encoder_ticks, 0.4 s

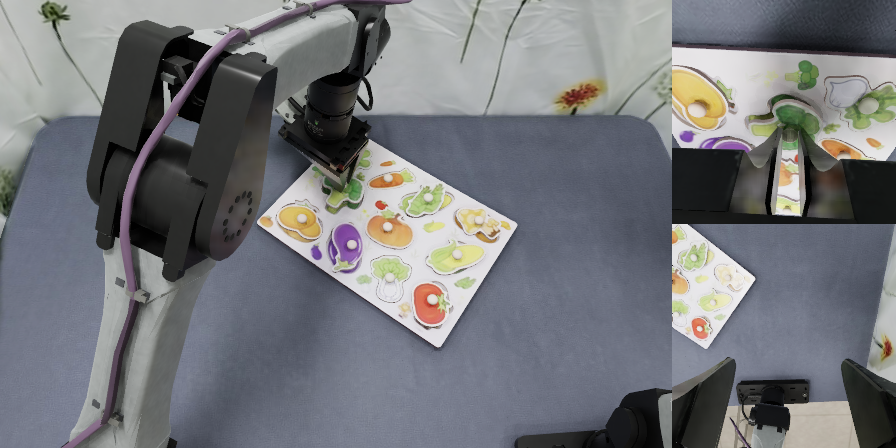R joints -12 85 110 -88 -5 -9, 269 -300 312, 46 -1 -89, -4 -100 0, 87. L joints -29 133 110 -66 -7 -79, 383 19 34, 7 9 -99, 77 -64 0, 13. Camera -8 72 584, 50 -7 -86, -7 -100 4
1909,3019,3295,1050,1995,1947,87,1717,3557,3296,1299,1973,1144,13

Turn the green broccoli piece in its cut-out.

1909,3019,3295,1050,1995,1947,87,1717,3562,3299,1290,1982,1147,0
